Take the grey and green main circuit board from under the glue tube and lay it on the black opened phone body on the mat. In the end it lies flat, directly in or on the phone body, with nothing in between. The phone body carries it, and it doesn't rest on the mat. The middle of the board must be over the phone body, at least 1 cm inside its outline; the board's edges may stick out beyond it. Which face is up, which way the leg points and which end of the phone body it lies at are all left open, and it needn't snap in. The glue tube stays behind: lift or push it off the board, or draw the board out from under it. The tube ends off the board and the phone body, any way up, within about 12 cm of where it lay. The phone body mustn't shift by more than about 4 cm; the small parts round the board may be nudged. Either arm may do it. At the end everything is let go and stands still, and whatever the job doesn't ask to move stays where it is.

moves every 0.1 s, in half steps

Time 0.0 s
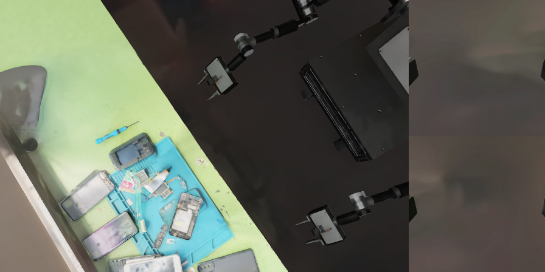C580 R498863369437568463449501586082e619823447 L611872202436568464452501588082e740825267 E500517

R500486500e500486500 L500486500e500486500 B500500501
R497468501e499472502 L498468496e497472498
R497460501e499464502 L498458496e498464496
R499462502e500464500 L499460497e499464497
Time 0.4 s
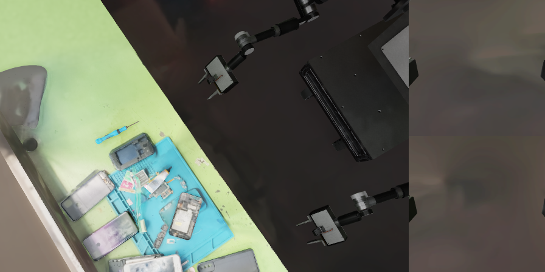C580 R498859369437568463449501586082e619819447 L611868202436568464452502588082e740821267 E500517

R499460502e500462500 L499462497e498462499
R497460501e499462502 L498462499e498462499
R497462501e499464502 L498460499e498464499
R499462502e500464500 L499460497e498464499
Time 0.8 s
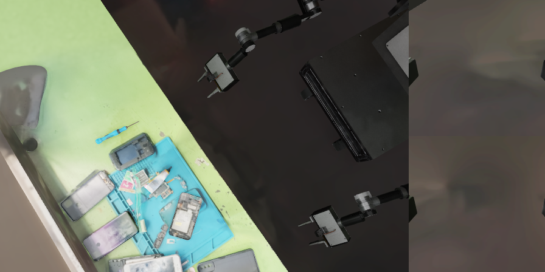C580 R498851369437568463449501586082e619812447 L611861202436568464452501588082e740814267 E500517

R499462502e500464500 L498462496e498464499
R499460502e499464502 L498462496e499464497
R497460501e499464502 L499460497e499464497
R498462499e500462500 L499460497e500462500
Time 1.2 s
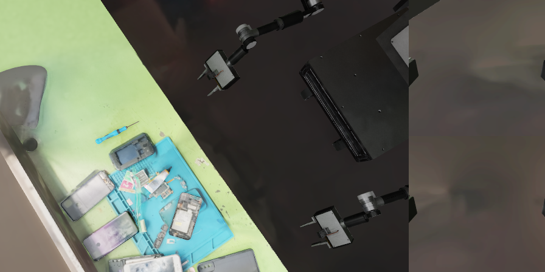C580 R498844369437568463449501586082e619805447 L611854202436568464452501588082e740807267 E500517

R500462500e500462500 L498462499e498462499
R499460502e499464502 L498462499e499464497
R499462502e499464502 L499460497e498464499
R497462501e499464502 L499460497e498464499
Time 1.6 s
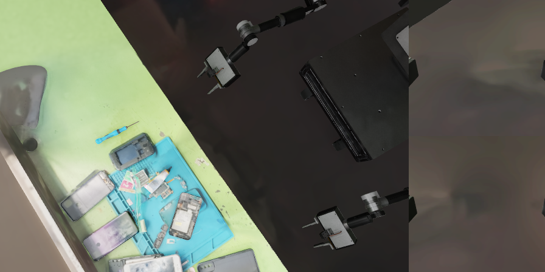C580 R498837369437568463449501586082e619798447 L611847202436568464452501588082e740800267 E500517

R497460501e500462500 L499462497e498464499
R499462502e500464500 L499462497e498464499
R499462502e499464502 L499460497e499462497
R499462502e499462502 L498460499e499462497
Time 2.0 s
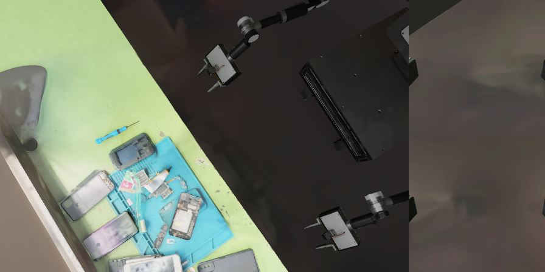C580 R498830369437568463449501586082e619791447 L611840202436568464452501588082e740793267 E500517

R497460501e500462500 L498460499e498462499
R499460502e500464500 L499462497e498464499
R499462502e499464502 L498462496e498464499
R498462499e499464502 L498460496e498464496
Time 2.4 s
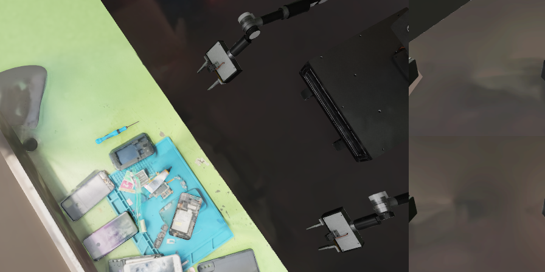C580 R498823369437568463449501586082e619784447 L611833202436568464452501588082e740786267 E500517

R498462499e498464499 L499460497e499464497
R499462502e500464500 L498462499e498464499
R499462502e499462502 L498462499e498462499
R499460502e499462502 L499460497e498462499
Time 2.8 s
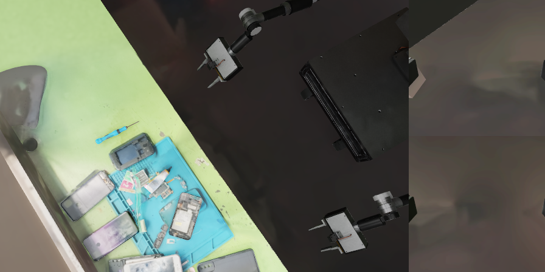C580 R498816369437568463449501586082e619777447 L611826202436568464452501588082e740779267 E500517

R499460502e500464500 L499460497e498464499
R497462501e500464500 L499462497e499464497
R497462501e497464501 L498462499e499464497
R499460502e499462502 L499460497e498464499
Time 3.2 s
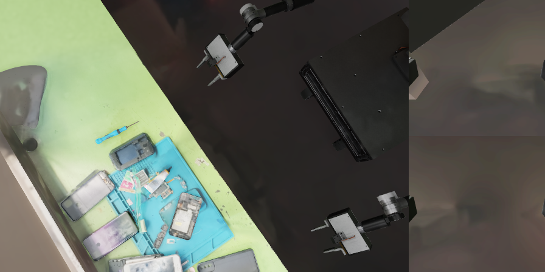C580 R498809369437568463449501586082e619770447 L611819202436568464452501588082e740772267 E500517

R500462500e500464500 L499462497e498464499
R498462499e500464500 L498460496e498464499
R497462501e497462501 L497460498e498462499
R499460502e499462502 L498460499e499462497
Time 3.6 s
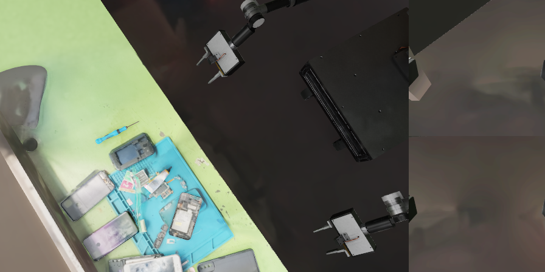C580 R498802369437568463449501586082e619763447 L611812202436568464452501588082e740765267 E500517

R499460502e500464500 L499462497e499464497
R497462501e500464500 L499462497e498464499
R497462501e499462502 L499462497e498464499
R499462502e499464502 L498460499e498464499
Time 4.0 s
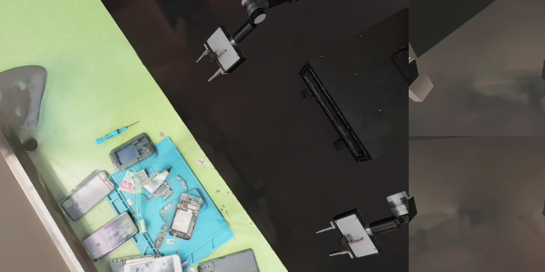C580 R498796369437568463449501586082e619756447 L611806202436568464452501588082e740759267 E500517

R499460502e500464500 L498460499e498464499
R499460502e500462500 L498460496e498462499
R499462502e499462502 L499462497e499462497
R498462499e497464501 L498462499e499464497
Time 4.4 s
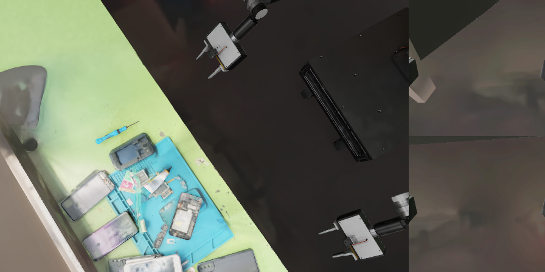C580 R498788369437568463449501586082e619749447 L611798202436568464452501588082e740751267 E500517

R497472501e498474499 L498470499e498474499
R499484502e500488500 L499484497e498488499
R499494502e500494500 L499494497e498494499
R497496501e499494502 L498496496e498494499
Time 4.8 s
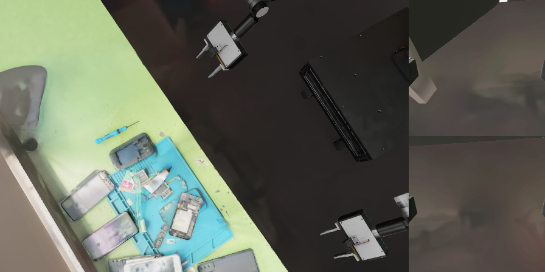C580 R498786369437568463449501586082e619747447 L611795202436568464452501588082e740749267 E500517

Re499494502 L498496496e498494499
Re500494500 L499496497e498494499
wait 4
L497486501
L494472503501498498500
L487442507505494496500
L483418506506492494500
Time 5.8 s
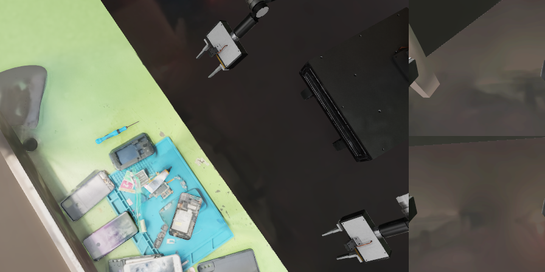C580 R498786369437568462449501586082e619747447 L611788202440571464450502586082e736749266 E500517

L474398509506492494500
L473392510507492492500
L470384508507492495500
L470384508507490495500
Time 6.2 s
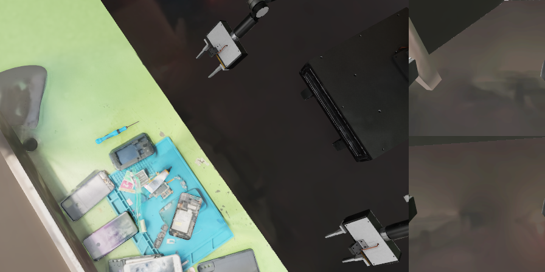C580 R498786369437568462449501586082e619747447 L606766204447577464444501583082e719747264 E500517

L472386509507490492500
L471386511507492492500
L469384510507492495500
L470386508507490495500
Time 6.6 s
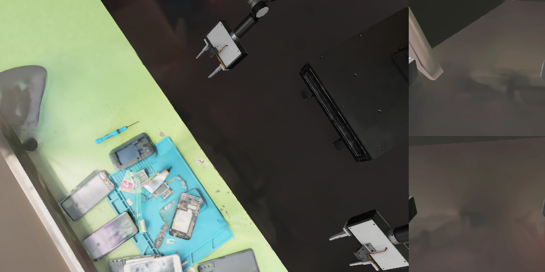C580 R498786369437568462449501586082e619747447 L602744206455582465438500579082e697739259 E500517

L472384509506490494500e400438453
L472386509506492494500e408430448
L471384507507492492500
L473384508507490492500
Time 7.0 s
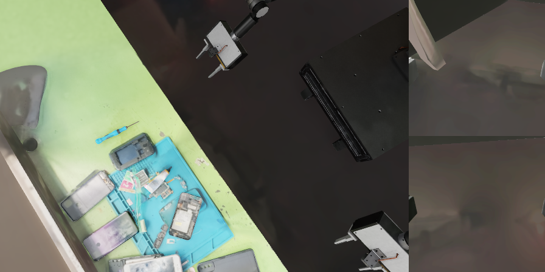C580 R498786369437568462449501586082e619747447 L598724208463586466433500574082e679727252 E500517

L472384509506492494500
L472384509506492494500e422402463
L476394510506492494500e436402459
L479400504506492494500
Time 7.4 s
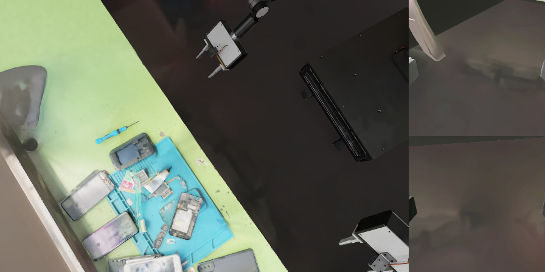C580 R498786369437568462449501586082e619747447 L592699211471591469428501570082e661706246 E500517

L485430503505494496500
L489454503
L496480502e496480482
L499492502e503490483
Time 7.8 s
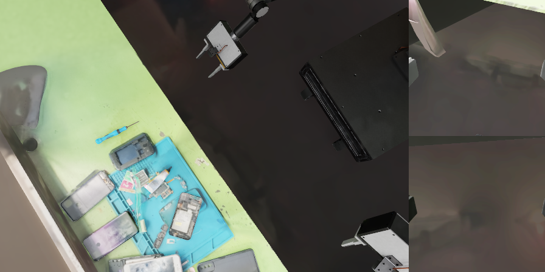C580 R498786369437568463449501586082e619747447 L589692212472592471427500569082e656698244 E500517

L502496497
L500498500
hold
hold
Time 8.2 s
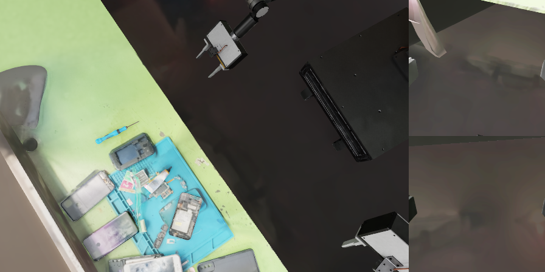C580 R498786369437568463449501586082e618747447 L590692212472591470427500569082e656698243 E500517

B505498498
B509497495
B514496492
B517495490
B519494490
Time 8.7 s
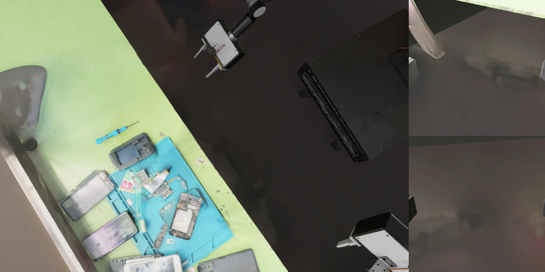C580 R495786370437568463450501587082e616747446 L585692212472591471428500569082e652698243 E500517

B519494489
B519494489
B519494489
B519494489
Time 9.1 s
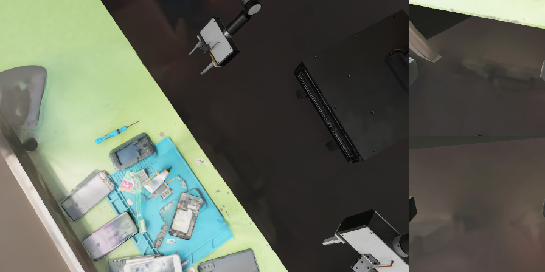C580 R490786373436568464452501588082e613747447 L577692213472591471429500571082e645698243 E500517

B519494490
B519494490
B519494489
B519494489
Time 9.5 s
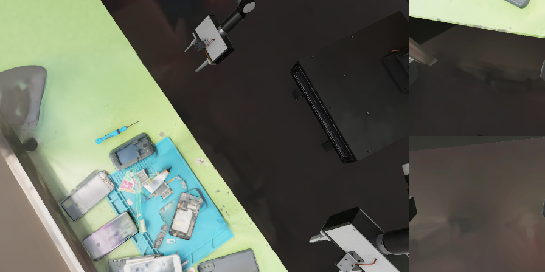C580 R486786376435568466454501589082e610747448 L569692214471591472431500572082e638698242 E500517

B519494489
B519494489
B519494490
B519494489
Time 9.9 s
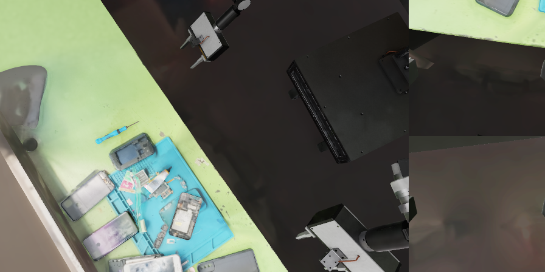C580 R481786378435568467455501589082e607747448 L562692216471591472432500573082e631698243 E500517

B519494489
B519494489
B519494489
B519494490
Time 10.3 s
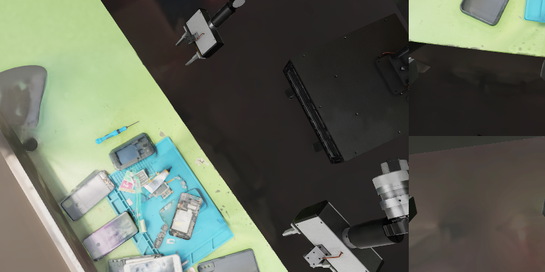C580 R476786382434568468457501590082e603747449 L553692218470591473434500575082e623698243 E500517

B519494490
B519494489
B519494489
B519494489
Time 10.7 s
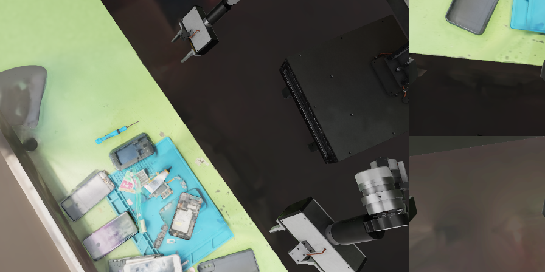C580 R472786386434568470459501591082e600747450 L545692219469591474435500576082e615698243 E500517

B519494489
B519494489
B519494490
B519494490
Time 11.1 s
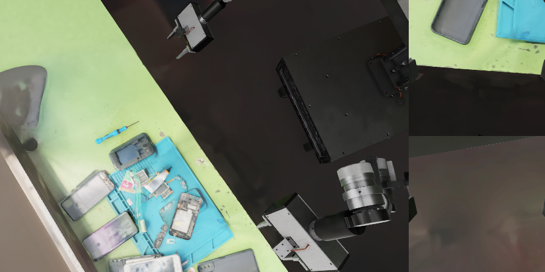C580 R467786389433568471461501592082e597747451 L538692221469591474437500577082e608698244 E500517

B519494489
B519494489
B519494489
B519494489
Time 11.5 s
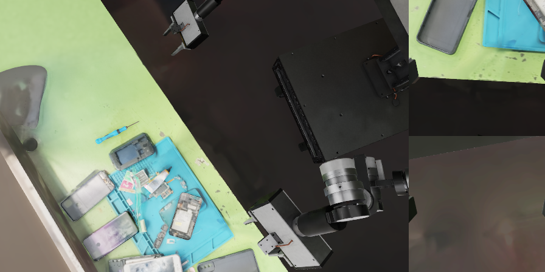C580 R463786392432568472463501593082e594747451 L531692223468591475438500579082e601698245 E500517

B519494489
B519494490
B519494490
B519494489
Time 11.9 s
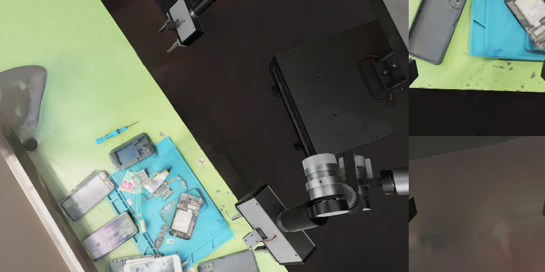C580 R459786396432568474465501594082e591747453 L522692226468591475440500580082e593698246 E500517

B519494489
B519494489
B519494489
B519494490
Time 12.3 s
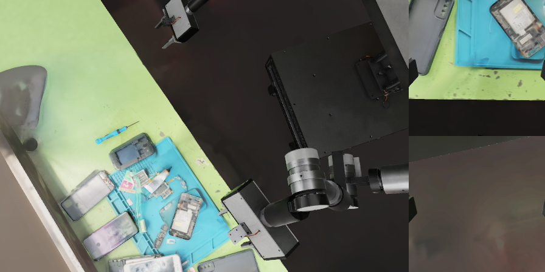C580 R454786400431568475467501594082e588747454 L514692229467591476442500581082e586698247 E500517

B519495489
B519495489
B519495489
B519494489
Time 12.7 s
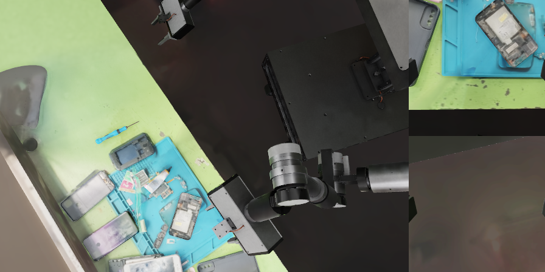C580 R450786404431568477469501595082e585747455 L507692231467591477443500582082e579698248 E500517

B519494490
B519494490
B519494489
B519494489
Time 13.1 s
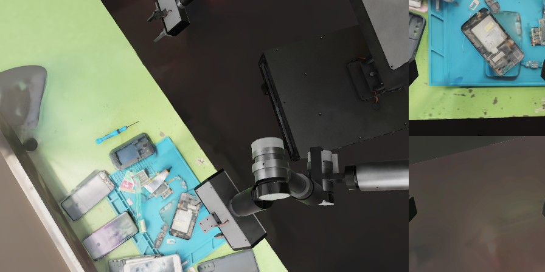C580 R446786408430568478470501596082e581747456 L499692234466591477445500583082e571698249 E500517

B519494489
B519494489
B519494490
B519494489
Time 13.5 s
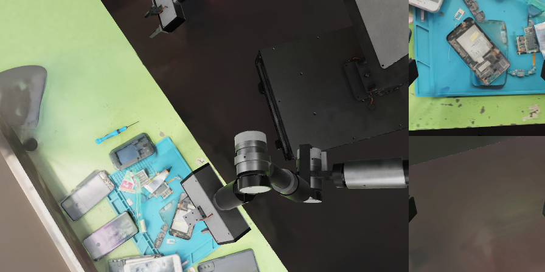C580 R442786412430568479472501596082e578747457 L492692237466591478447500585082e564698251 E500517

B519494489
B519494489
B519495489
B519495489
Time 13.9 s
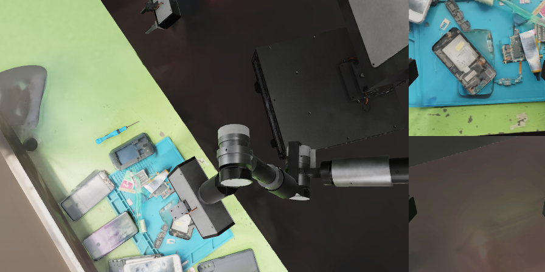C580 R438786416429568481474501597082e575747459 L484692240465591479448500586082e557698253 E500517

B519495489
B519494490
B520494490
B520494490
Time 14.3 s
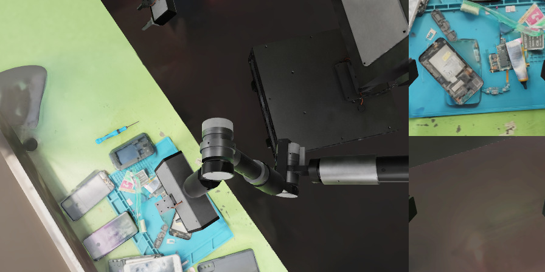C580 R434786420429568482476501597082e573747460 L477692243465591480450500587082e550698254 E500517

B515495492
B510497495
B505498497
hold
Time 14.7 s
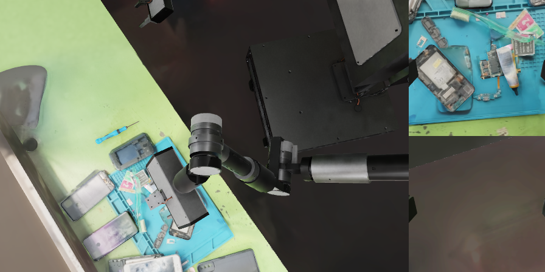C580 R432786422429568483477501597082e571747461 L473692245465591480451500587082e546698255 E500517

hold
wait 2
L499508506503496497500
L497518512506494493500
L495542523512490484485
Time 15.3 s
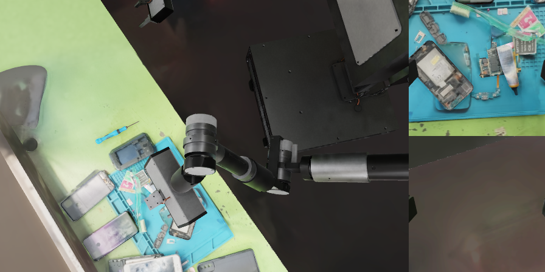C580 R432786423429568483477501597082e571747461 L472695246469593481447500585078e545697256 E500517

L493560533515484479485e496492507
L491572543520482476481e494490507
L491576543520482474484
L491570541518484475483
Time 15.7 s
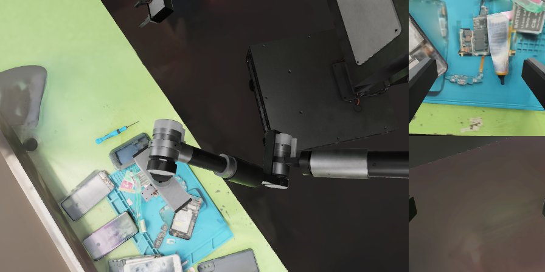C580 R432786423429568483477501597082e571747461 L471711255490599492436500577052e544696260 E500517

L491566541517484477487
L496544528514488484491e493486492
L498524518508494490494e496488479
L498510502
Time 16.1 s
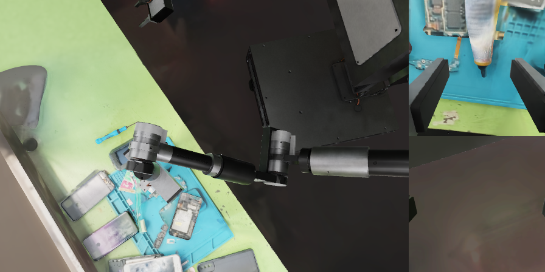C580 R432786423429568483478501597082e571747461 L470720261501600500431500572040e543693261 E500517

hold
hold
hold
L498506502
L498514502
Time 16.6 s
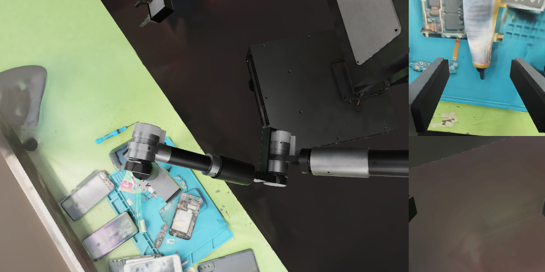C580 R432786423429568483478501597082e571747461 L469720262500600500431500572040e543694260 E500517

L498528502500502500500
L498538502e511518476
L500538500e513520470
L501534494
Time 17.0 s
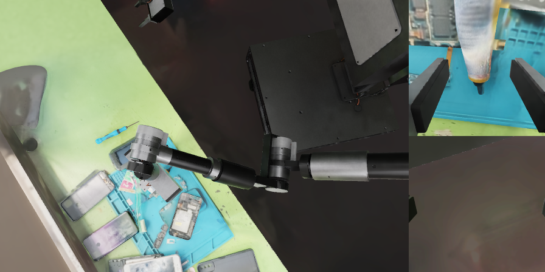C580 R432786423429568483478501597082e571747461 L469727262500600500432500573040e545696257 E500517

L501524496
L502516500
L500506500500502500495
L500500500500502500495e501500486
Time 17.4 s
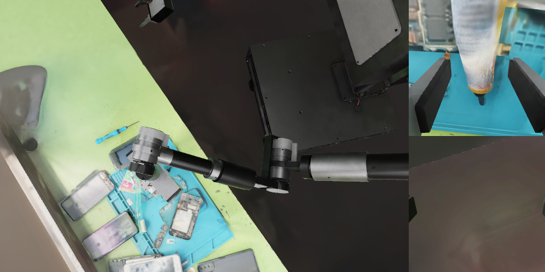C580 R432786423429568483478501597082e571747461 L469730262501600501432500573037e546698257 E500517

L500500500500500500494e501498486
L501500496498498500494
L500498498500500500494
L500498500500500500494
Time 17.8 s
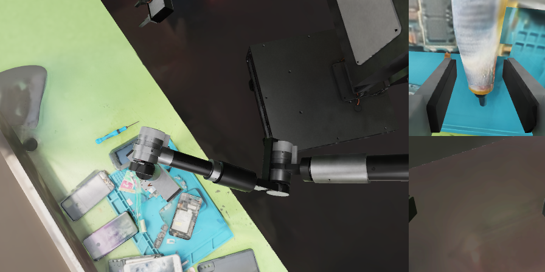C580 R432786423429568483478501597082e571747461 L469730262501600500432500573029e546698255 E500517

L500500500500500500494
L500500500500500500494
L500498500500500500494
L500498500500500500494
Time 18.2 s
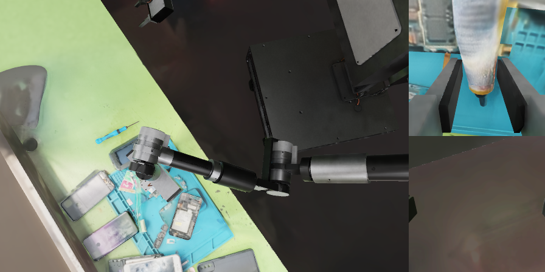C580 R432786423429568483478501597082e571747461 L469730262501600500432500573022e546698255 E500517

L500498500500500500494
L500498500500500500494
L500500500500500500494
L500500500500500500494
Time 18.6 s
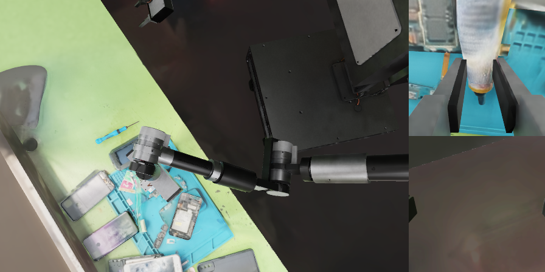C580 R432786423429568483478501597082e571747461 L469730262500600500432500573016e546698255 E500517

L500498500500500500494
L500498500500500500495
L500500500500500500495
L500500500500500500495
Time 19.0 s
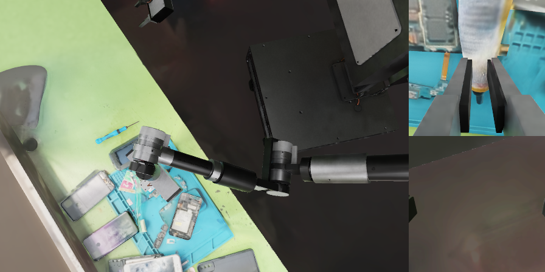C580 R432786423429568483478501597082e571747461 L468729262500600500432500573008e546698255 E500517

L500498500500500500495
L500498500500500500495
hold
hold
